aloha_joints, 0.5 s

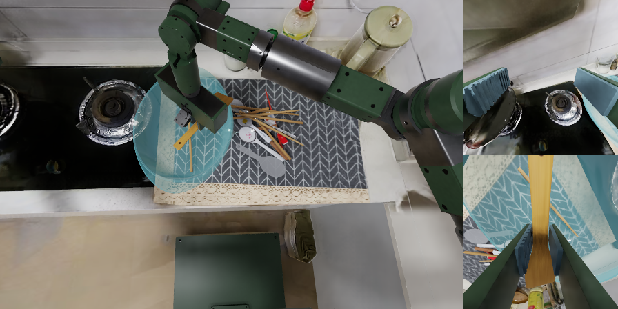R joints 12 112 -7 -40 106 91 -77, 479 78 136, 0 0 -100, 66 75 0, 21. L joints -5 58 -50 -134 -51 125 -47, 458 377 419, 93 2 -36, -10 -95 -31, 86. Camera 226 19 682, 29 -4 -96, -3 -100 3
[-0.095, 1.011, -0.871, -2.343, -0.891, 2.176, -0.821, 1.00, 0.216, 1.961, -0.129, -0.695, 1.855, 1.586, -1.347, 0.24]

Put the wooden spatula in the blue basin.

[-0.095, 1.011, -0.871, -2.343, -0.891, 2.176, -0.821, 1.00, 0.057, 2.107, -0.180, -0.537, 1.777, 1.506, -1.544, 0.00]
